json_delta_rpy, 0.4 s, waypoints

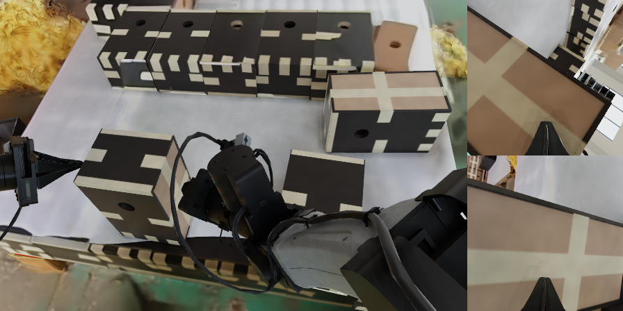R 320 197 164, 41 79 -45, 16 -54 -82, 0. L 320 401 187, 58 -65 -49, 64 -1 77, 0. Camera 59 3 659, 55 22 -81, 22 -97 -11

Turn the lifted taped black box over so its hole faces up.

{"right": {"position": {"x": 10.6, "y": 13.7, "z": 9.7}, "rotation": {"roll": 0.9, "pitch": -1.1, "yaw": -2.4}}, "left": {"position": {"x": 5.7, "y": -20.0, "z": -4.2}, "rotation": {"roll": 0.5, "pitch": 1.6, "yaw": -0.6}}}
